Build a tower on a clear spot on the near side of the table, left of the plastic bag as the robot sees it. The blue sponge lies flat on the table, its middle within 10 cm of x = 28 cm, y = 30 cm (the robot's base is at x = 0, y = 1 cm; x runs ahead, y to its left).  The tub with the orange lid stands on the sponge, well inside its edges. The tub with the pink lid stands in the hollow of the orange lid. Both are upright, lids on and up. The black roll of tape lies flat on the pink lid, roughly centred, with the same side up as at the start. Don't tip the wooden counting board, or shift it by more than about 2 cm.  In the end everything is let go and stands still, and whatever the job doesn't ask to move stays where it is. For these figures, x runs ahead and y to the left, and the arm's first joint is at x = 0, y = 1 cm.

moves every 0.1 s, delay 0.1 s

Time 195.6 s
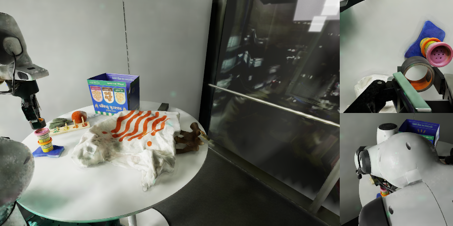C526 R381583388499600501448499585045e410467282

R477512526499504500490
R477512526500503500490
R479510523501503500490
R484511519501503500490
R487512514502503500490
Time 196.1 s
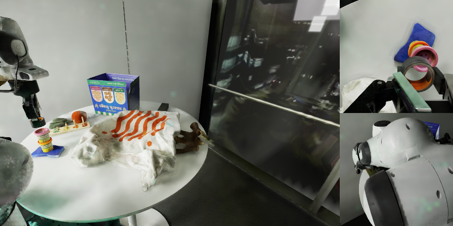C526 R375586394500600498448502586045e409466293

R490512511502503500490
R491511510503503501490
R492510509503503501490
R492510509503503501490
R493510508503503500490
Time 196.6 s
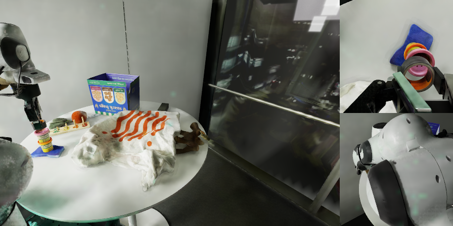C526 R374590396500600498449502586045e410466299

R493508507503503500490
R493505506503503500490
R494503506503503500490
R494501506503503500490
R494501506503503500490
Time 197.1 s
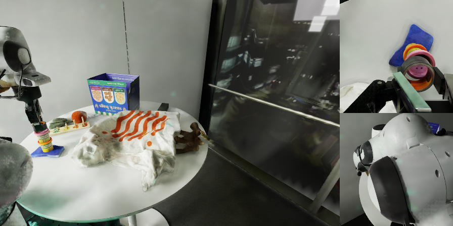C526 R374592396500600497449502586045e410466301

R494501506503503500490
R495501504502502501490
R496501503
R499501502
hold
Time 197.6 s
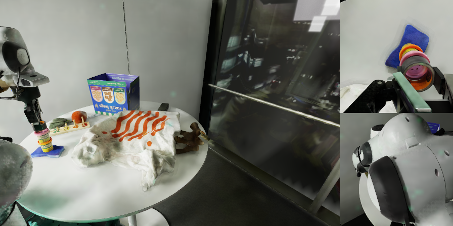C526 R373592398500600500450500587045e409466301

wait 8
R499501499
R498503499
R498504499
R498506499
R499507499
R500508499
R500506499
